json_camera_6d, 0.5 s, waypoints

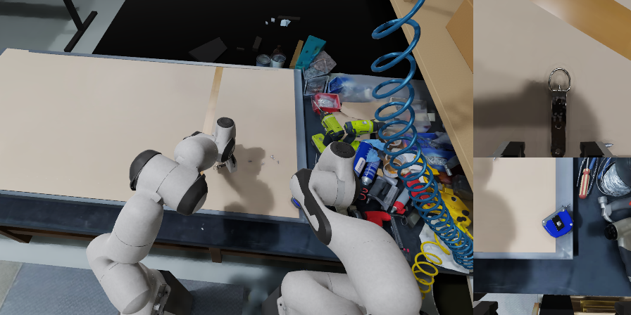R 285 133 985, -4 55 83, 100 9 -2, 78. L -54 14 1312, -4 55 84, -41 -77 49, 39. Camera 1154, 2 -55 -83
{"right": {"position": [0.285, 0.133, 0.985], "rotation": [0.089, -0.827, 0.555, 0.995, 0.095, -0.018], "gripper": 0.078}, "left": {"position": [-0.054, 0.014, 1.312], "rotation": [-0.911, 0.326, -0.253, -0.411, -0.770, 0.489], "gripper": 0.039}}

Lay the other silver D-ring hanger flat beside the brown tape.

{"right": {"position": [0.285, 0.133, 0.985], "rotation": [0.089, -0.827, 0.555, 0.995, 0.095, -0.018], "gripper": 0.078}, "left": {"position": [-0.097, 0.030, 1.322], "rotation": [-0.924, 0.307, -0.228, -0.381, -0.775, 0.504], "gripper": 0.041}}
